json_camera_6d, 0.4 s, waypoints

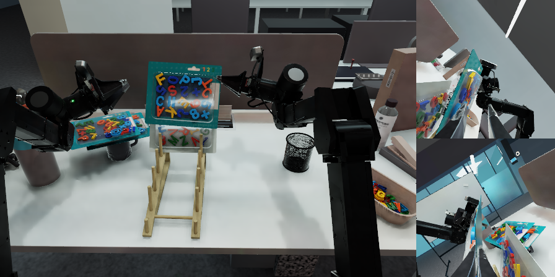R 35 -159 759, -97 -26 4, 6 -6 100, 2. L -218 -137 732, 88 -45 18, 3 -32 -95, 21. Camera 581, 0 -84 -55
{"right": {"position": [0.035, -0.159, 0.759], "rotation": [0.254, -0.965, -0.068, 0.057, -0.055, 0.997], "gripper": 0.002}, "left": {"position": [-0.218, -0.137, 0.732], "rotation": [-0.478, -0.838, 0.264, 0.030, -0.316, -0.948], "gripper": 0.021}}

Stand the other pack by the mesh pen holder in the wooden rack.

{"right": {"position": [0.022, -0.108, 0.777], "rotation": [0.199, -0.970, -0.138, 0.039, -0.133, 0.990], "gripper": 0.000}, "left": {"position": [-0.249, -0.113, 0.738], "rotation": [-0.689, -0.678, 0.255, 0.084, -0.425, -0.901], "gripper": 0.022}}
